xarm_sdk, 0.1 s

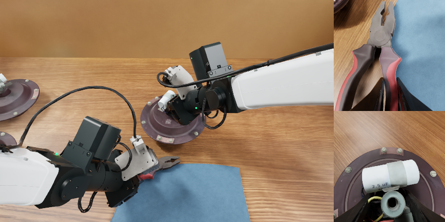R 415 -2 87, 47 52 -72, 75 -66 1, 39. L 241 81 22, 35 -44 -83, -87 -48 -11, 16. Camera 1 -1 531, 67 3 -74, 3 -100 -1
right.set_servo_cartesian([414.5, -1.8, 87.2, 179.1, -44.2, 49.2])
right.set_gripper_position(354)
left.set_servo_cartesian([241.0, 81.5, 21.6, -172.1, -33.5, -65.6])
left.set_gripper_position(149)

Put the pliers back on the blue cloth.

right.set_servo_cartesian([414.5, -1.9, 87.2, 179.1, -44.2, 49.3])
right.set_gripper_position(279)
left.set_servo_cartesian([249.7, 80.6, 46.3, -164.1, -34.3, -69.5])
left.set_gripper_position(0)
